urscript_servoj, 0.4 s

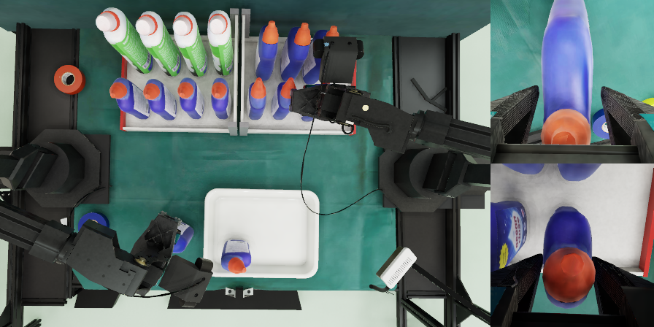R joints -19 -6 24 -18 67 78, 161 -175 157, 29 -1 -96, -2 -100 1, 39. L joints -28 -1 14 0 79 -4, -159 168 167, 1 4 -100, -92 40 1, 50. Camera -4 0 854, 3 -2 -100, 1 -100 2
servoj([-0.3313, -0.1029, 0.4232, -0.3102, 1.1781, 1.3638]) # right
rq_move(108) # right
servoj([-0.4942, -0.0106, 0.2363, 0.0042, 1.3775, -0.0770]) # left
rq_move(66) # left

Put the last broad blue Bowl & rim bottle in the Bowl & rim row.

servoj([-0.3275, -0.0861, 0.4104, -0.3150, 1.1926, 1.3652]) # right
rq_move(67) # right
servoj([-0.4962, -0.0107, 0.2651, 0.0103, 1.3580, -0.0940]) # left
rq_move(255) # left
